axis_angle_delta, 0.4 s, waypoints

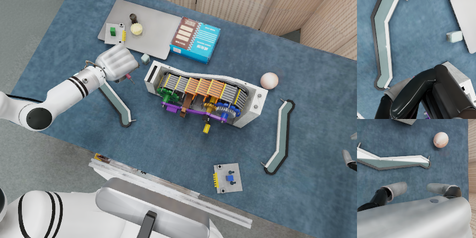R 349 -408 218, 43 40 -81, 88 -1 47, 31, tips 3 97 124, -7 125 146, -14 81 85, -30 80 74, -46 82 66. L 376 255 129, 6 -5 -100, 87 -50 7, 11, tips 7 100 116, 27 111 141, 22 86 74, 40 82 70, 57 84 62. Camera 138 -5 751, 24 8 -97, 33 -94 1

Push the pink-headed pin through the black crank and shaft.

right position: 0.0 0.0 0.0; gripper: 3.4; thumb: 0.0 0.0 0.0; index: 0.0 -0.1 0.0; little: 0.0 0.0 0.0
left position: -1.2 -1.7 4.5; rotation: 0.36 -0.33 -0.87 21.4; gripper: 0.0; thumb: 0.0 0.0 0.0; index: 0.0 0.0 0.0; little: 0.0 0.0 0.0
